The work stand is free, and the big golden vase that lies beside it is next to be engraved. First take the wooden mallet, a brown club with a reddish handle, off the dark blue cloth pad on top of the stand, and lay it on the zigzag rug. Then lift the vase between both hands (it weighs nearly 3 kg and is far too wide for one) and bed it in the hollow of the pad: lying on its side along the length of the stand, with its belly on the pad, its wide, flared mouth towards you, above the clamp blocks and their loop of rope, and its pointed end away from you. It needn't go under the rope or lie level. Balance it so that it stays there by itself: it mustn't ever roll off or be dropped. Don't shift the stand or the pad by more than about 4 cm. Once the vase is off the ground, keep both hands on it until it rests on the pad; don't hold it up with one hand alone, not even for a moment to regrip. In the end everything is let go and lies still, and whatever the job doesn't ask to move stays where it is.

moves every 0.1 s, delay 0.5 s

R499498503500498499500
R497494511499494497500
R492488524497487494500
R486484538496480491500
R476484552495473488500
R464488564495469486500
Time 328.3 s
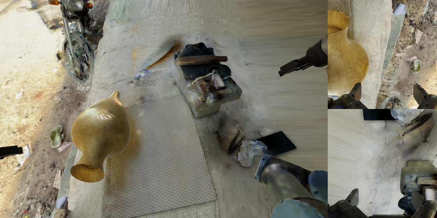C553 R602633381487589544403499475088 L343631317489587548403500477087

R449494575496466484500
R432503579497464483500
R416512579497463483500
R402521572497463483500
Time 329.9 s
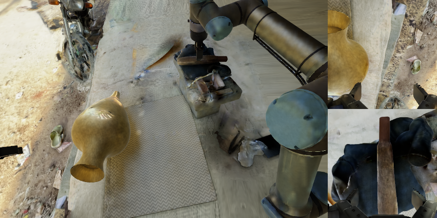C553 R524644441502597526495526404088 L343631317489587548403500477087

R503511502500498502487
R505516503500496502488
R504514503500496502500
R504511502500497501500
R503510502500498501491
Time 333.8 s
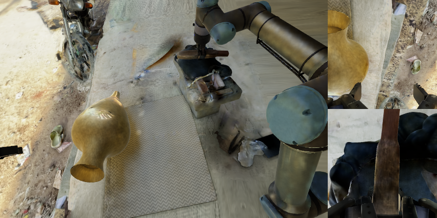C553 R526651445496597525502525403039 L343631317489587548403500477087

R488493489
R457476457
R422454413
R439461430
R439456413
R443452397
R449457407
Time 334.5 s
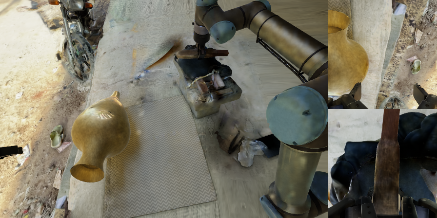C553 R523649442496597525502525403039 L343631317489587548403500477087

R468465424
R482478448
R484481455
R498494489
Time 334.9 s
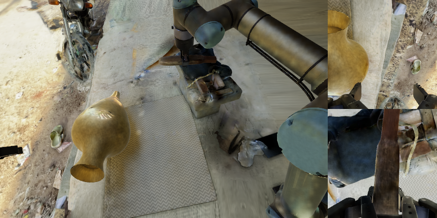C553 R500634412497597525502525403039 L343631317489587548403500477087

hold
hold
hold
R492510497499501500490
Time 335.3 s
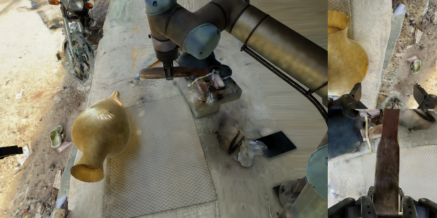C553 R487622384496597525502525403039 L343631317489587548403500477087

R472541486497502500490
R446586467494504500490
R430629442492506500490
R452594455494505500490
R458606438494505498490
R463623418494506497490
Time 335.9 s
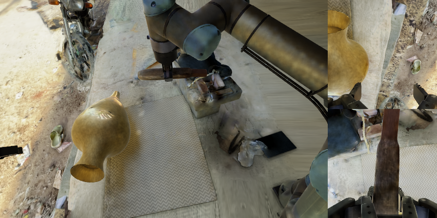C553 R485623382496597525501525403039 L343631317489587548403500477087

R470611424494505497490
R486601424495506497490
R498598420496506496490
R500586427496505496490
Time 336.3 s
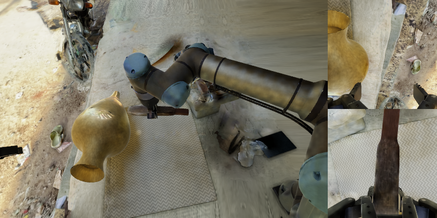C553 R466659365498598517495517402039 L343631317489587548403500477087

R508561446497504497490
R507539466498503499490
R507534470
R502509493
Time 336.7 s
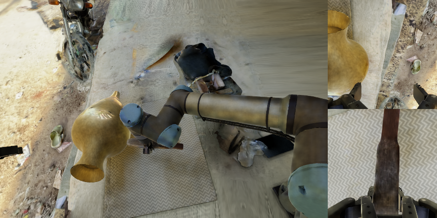C553 R457697338503599511489511401039 L343631317489587548403500477087

R501502499
hold
hold
hold
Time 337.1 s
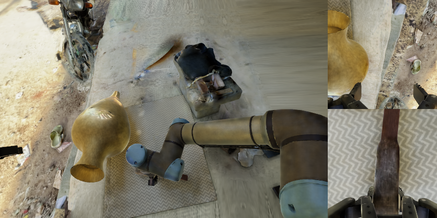C553 R460721317507600507484508402039 L343631317489587548403500477087

R500502499
R500504500
R500504500
R500504500
R500503500
R500503500
R500503500
R500503500
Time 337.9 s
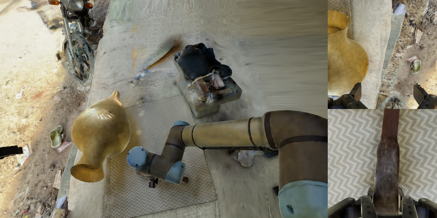C553 R460723316507600507484508402039 L343631317489587548403500477087

R500503500
R500503500
R500503500
R500503500
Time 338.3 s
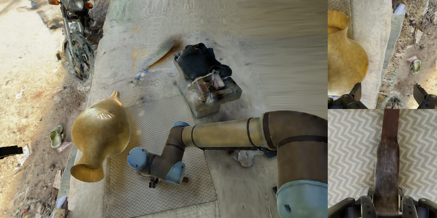C553 R460724316507600507484508402039 L343631317489587548403500477087

R500503500
R500503500
R500503500
hold
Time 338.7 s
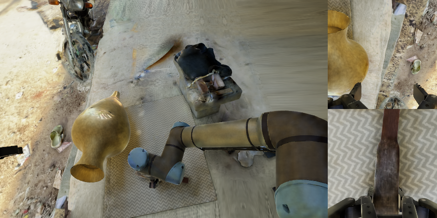C553 R460725316507600507484508402039 L343631317489587548403500477087

hold
hold
hold
R500500500500500500527
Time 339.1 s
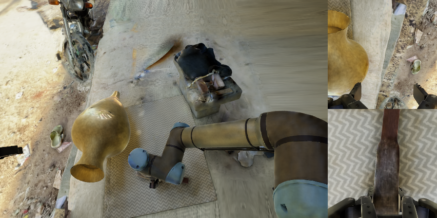C553 R460726316507600507484508402039 L343631317489587548403500477087

R500500500500500500527
R500500500500500500527
R500500500500500500520
R500500500500500500508
hold
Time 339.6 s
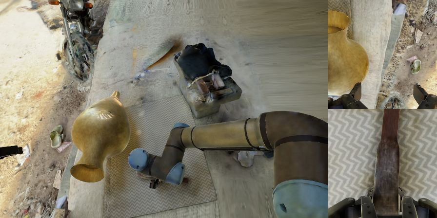C553 R460726316507600507484508402039 L343631317489587548403500477087

hold
hold
hold
hold
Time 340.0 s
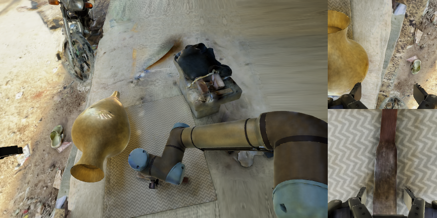C553 R460726316507600507484508402066 L343631317489587548403500477087

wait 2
R500494500500500500509
R500488500500500500509
R500482500500500500508
R499483500
R499483500500500500513
R499483500500500500513
R499480500500500500512
R500481500
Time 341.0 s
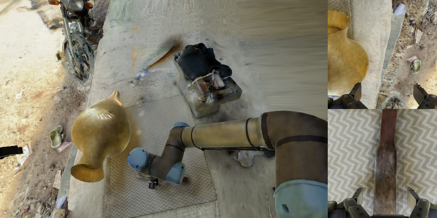C553 R460725316507600507484508402075 L343631317489587548403500477087

R499481500
R499485501
R499485501
R500484500
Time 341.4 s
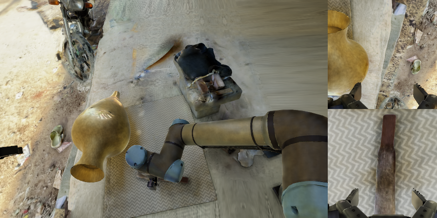C553 R460719316507600507484508402088 L343631317489587548403500477087

R500481500
R499480500
R499481501
R499486501
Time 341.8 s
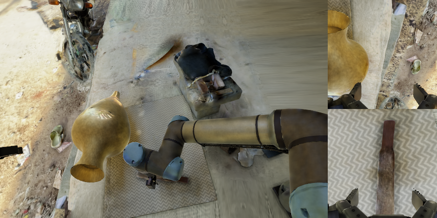C553 R460713316507600506484508402088 L343631317489587548403500477087

R500492500
R500496500
R499497500
R499498500
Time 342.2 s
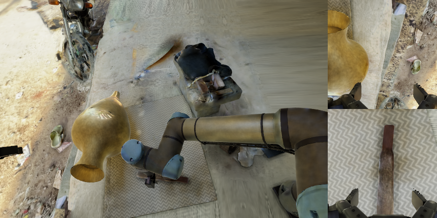C553 R460708316507600506484508402088 L343631317489587548403500477087

R499498500
hold
hold
R499500501
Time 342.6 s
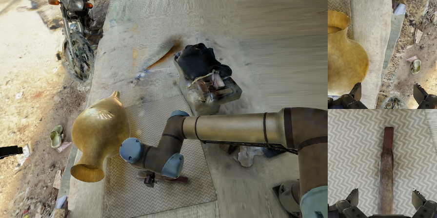C553 R460706316507600507484508402088 L343631317489587548403500477087

R495502504501500503500
R489506509501500505500
R483511514500501508500
R478514518500501510500
R474517522501501512500
R472518525501501514500
R470517529501501516500
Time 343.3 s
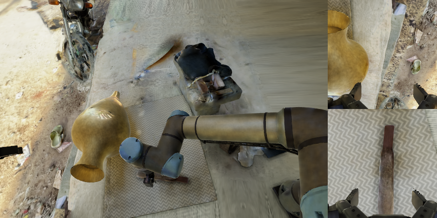C553 R459705317505600507483508402088 L343631317489587548403500477087

R470516531502501517500
R471514533503501518500
R473512534504501518500
R476509536505500519500
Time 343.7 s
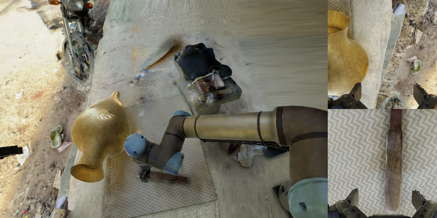C553 R452709322494600508482506402088 L343631317489587548403500477087

R478506536506500519500
R483503535506499520500
R486500533506499519500
R491498531507499518500
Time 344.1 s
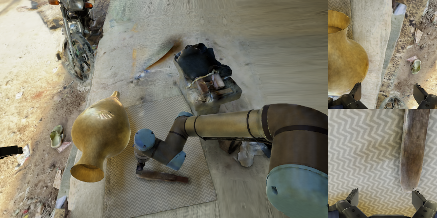C553 R440713333473596510479504402088 L343631317489587548403500477087

R495496528508499517500
R499494525508499516500
R502493522508498515500
R504493519508499513500
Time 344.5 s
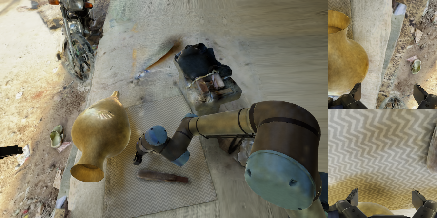C553 R430715347447583517478506403088 L343631317489587548403500477087

R506494515507499511500
R506494512506499509500
R506496509505499508500
R505497506504499506500
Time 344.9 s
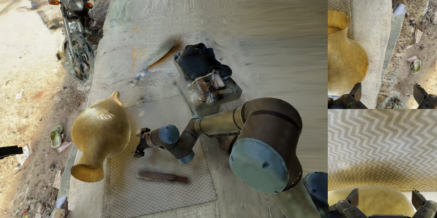C553 R428712357430567523477510403088 L343631317489587548403500477087

R504500503503500503500
R502501502
R501503501
R501503500
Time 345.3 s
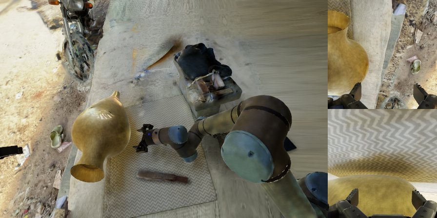C553 R430708363421554527477515404088 L343631317489587548403500477087

R501503500
R501502500
R501502500
hold
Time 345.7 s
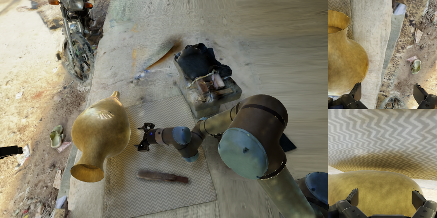C553 R430707364418550529477517404088 L343631317489587548403500477087

hold
hold
hold
L500501501
L501503502499502500500
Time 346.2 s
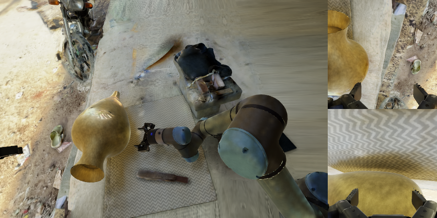C553 R431708364418550529477517404088 L343631317489587548403500477087

L503506505497505500500
L505509508496508501500
L506511511495510501500
L507515513494511501500
L508518515493514500500
L509520517492516499500
L509522519492518498500
L509525520492519498500
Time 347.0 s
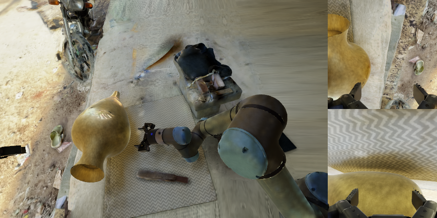C553 R431708364418550529477517404088 L344633318492589545401499484087

L509528521493521497500
L508530522494522496500
L508532523494523494500
L507533523495523493500
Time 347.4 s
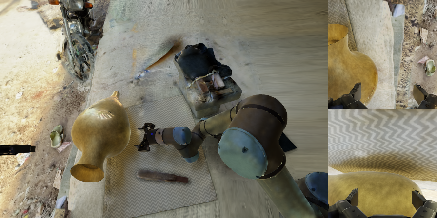C553 R431708364418550529477517404088 L347640324500592538400499502087

L506534524496524492500
L505536523498524491500
L504537524500524490500
L502537523501523488500
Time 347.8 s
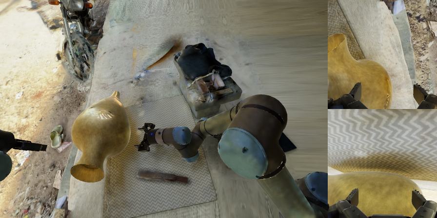C553 R431708364418550529477517404088 L350651332512595528404504528087

L500537523503522487500
L499537522505521487500
L498538522507519486500
L496538521508518486500
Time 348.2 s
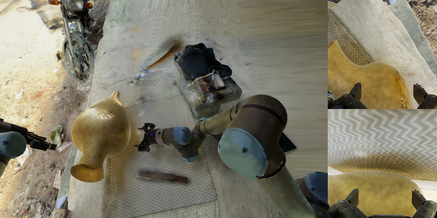C553 R431708364418550529477517404088 L352664340529594517418516555087

L494538520509516485500
L492537519511515486500
L491536518512513486500
L490534517513512487500
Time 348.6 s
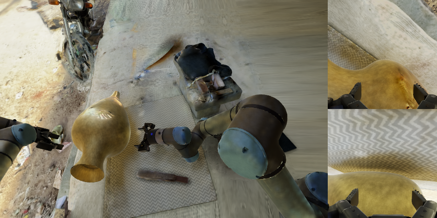C553 R431708364418550529477517404088 L352677348548587511439524576087

L489533515513510487500
L488532514514508488500
L488531512514506489500
L488529511514505490500
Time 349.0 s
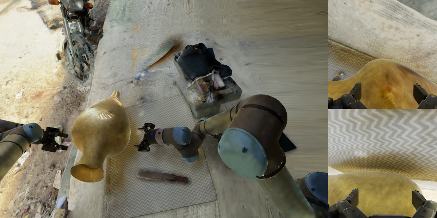C553 R431708364418550529477517404088 L350691355565576509461523589087

L489526509512504491500
L489524508511503492500
L490521506510501494500
L491518505509501495500
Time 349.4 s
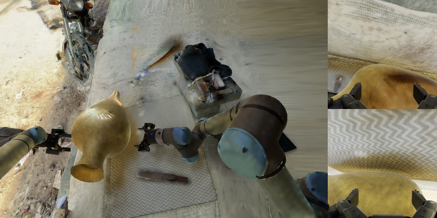C553 R431708364418550529477517404088 L346703360577563512475512596087

L493514504507500496500
L495511503505501497500
L496506502503500498500
L498503501
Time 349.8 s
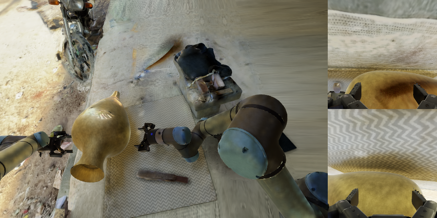C553 R431708364418550529477517404088 L342713364584552517480499598087

hold
hold
hold
hold
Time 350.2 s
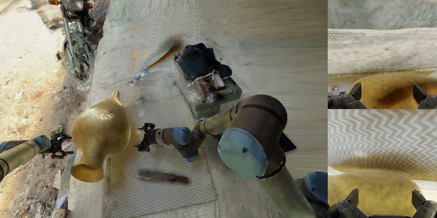C553 R431708364418550529477517404088 L339717365586546521481492598087

R496504500 L506502501
R492507500 L511503502
R489509500 L516505502
R491507500 L514504502
R491508500 L514504502
R491508500 L515504502
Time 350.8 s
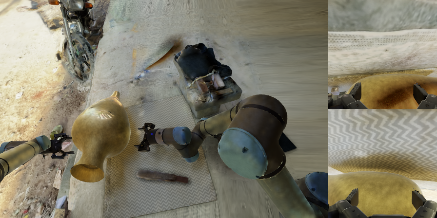C553 R431708364418550529477517404088 L339718365586546521481491598087

R489509500 L516505502
R491507500 L514504501
R491508501 L514504501
R491508501 L515505501
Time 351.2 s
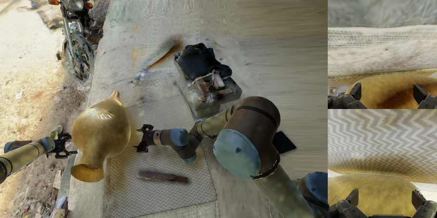C553 R428711364418550529477517404088 L344719366586546521480491598087

R490509502 L516505502
R491507501 L514505501
R492507502 L513504501
R492506503 L512504501
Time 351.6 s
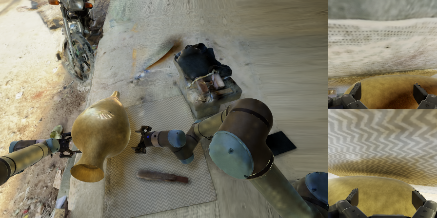C553 R425715364418550529477517404088 L349721367586546521480491598087

R492506504 L511504501
R493505504 L510504501
R493505503 L510503501
R494505503 L509503501
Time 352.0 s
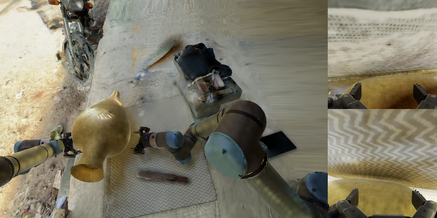C553 R422718365418550529477517404088 L354722368586546522480491598087

R494504502 L508502500
R495503502 L507502499
R494502502 L506502499
R495502502 L506501500
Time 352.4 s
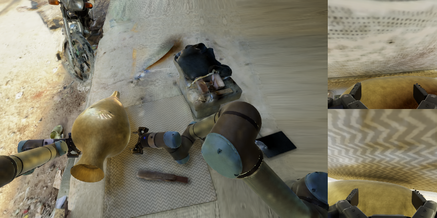C553 R419720366418550529477517404088 L357724368586546521480491598087

R495501502 L505501500
R496501501 L505501499
R496501501 L504502499
R496501501 L504501499
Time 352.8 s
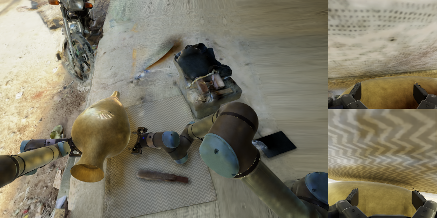C553 R418721367418550529477517404088 L359724369586546521480491598087

R496501501 L504501500
R497501501 L504501499
R497501500 L504501500
R497501500 L504501499
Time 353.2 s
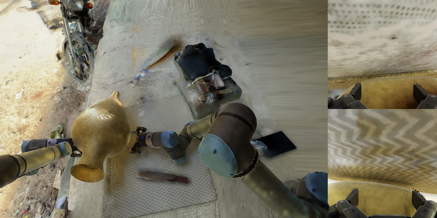C553 R416722368418550529477517404088 L361725369586546521480491598087

R496501501 L504501500
R497501501 L503501499
R497501501 L503501500
R497501500 L503501499
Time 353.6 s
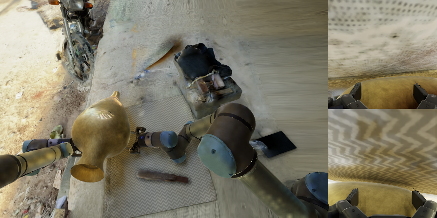C553 R415722368418550529477517404088 L362725369586546521480491598087

R497501500 L504501500
R497501500 L504501499
R497500501 L503501499
R498500500 L502501499
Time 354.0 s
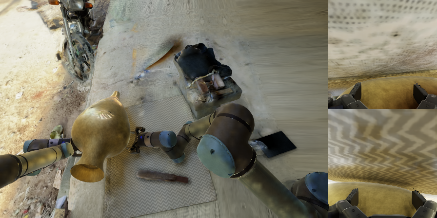C553 R414723369418550529477517404088 L363725369586546521480491598087

hold
hold
hold
hold
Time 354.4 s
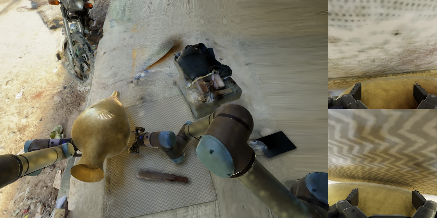C553 R413723369418550529477517404088 L364725369586546521480491598087

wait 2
R500499500 L500499500501500500500
R500497500 L501497499
R500495499 L501495499
R500492499501500500500 L501492499501500500500
R500490499 L500491500
R501490499502500500500 L500490499502500500500
R500487499 L501489500
R500485498503499501500 L501487500503500500500
